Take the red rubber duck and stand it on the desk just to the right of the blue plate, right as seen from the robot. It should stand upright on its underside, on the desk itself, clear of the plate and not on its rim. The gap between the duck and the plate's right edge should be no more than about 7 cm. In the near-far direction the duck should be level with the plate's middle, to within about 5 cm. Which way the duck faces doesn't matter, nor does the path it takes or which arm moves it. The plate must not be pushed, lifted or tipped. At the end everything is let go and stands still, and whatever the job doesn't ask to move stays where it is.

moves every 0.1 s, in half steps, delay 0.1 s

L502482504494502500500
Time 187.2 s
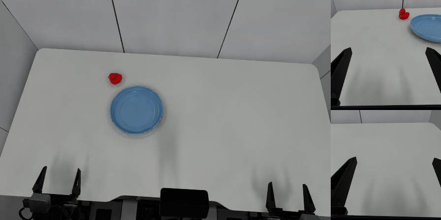C567 R591678270507499600600502493098 L425680280506504600600503494097

L503466510488502499500
L508430542472504499500
L514406569458506500500
L520412605452506503500
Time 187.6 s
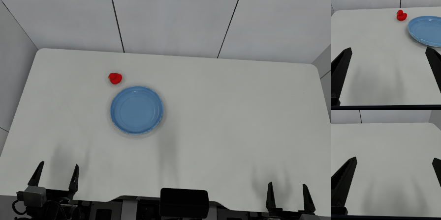C567 R591678270507499600600502493098 L426670284508513599600503491097

L525428631450506503500
L532458653448508503500
L535476666450506503500
L537508672452506505500
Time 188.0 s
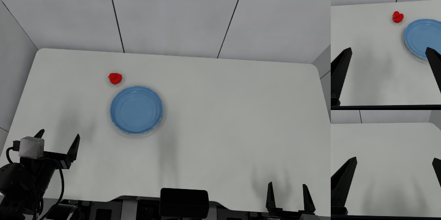C567 R591678270507499600600502493098 L430655303512536592599502486097

L541530674454506504500
L543558664456504504500
L544574654460504504500
L543592636462504506500
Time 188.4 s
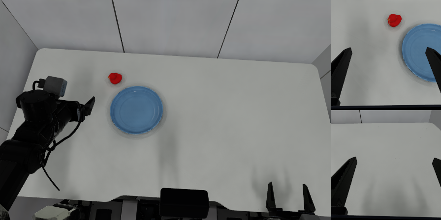C567 R591678270507499600600502493098 L438657333514558581598501482097

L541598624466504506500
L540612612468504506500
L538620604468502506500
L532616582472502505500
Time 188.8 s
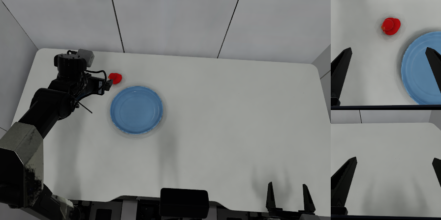C567 R591678270507499600600502493098 L446673355514572567598501478097

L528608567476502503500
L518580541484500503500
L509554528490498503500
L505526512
